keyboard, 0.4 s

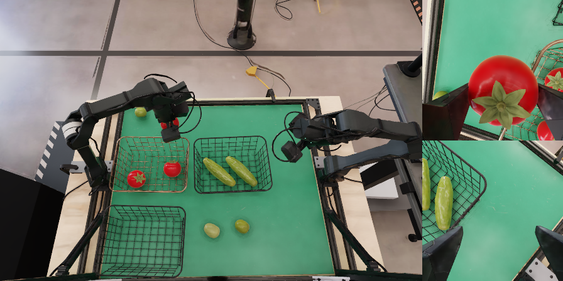R 279 810 383, -30 89 34, 73 -1 68, 79. L -167 860 479, 3 99 13, 30 11 -95, 64. Camera 1033, -1 90 43, 100 1 0

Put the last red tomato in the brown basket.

L> a26 r3 s49 i3 q7 l1 x16
